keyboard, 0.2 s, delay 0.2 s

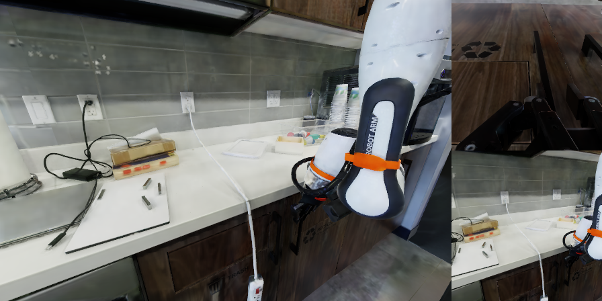R 252 419 468, -12 96 25, -90 0 -44, 30. Camera 286, -1 32 95, 100 3 0

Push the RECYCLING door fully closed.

> d5 r2 s11 z58
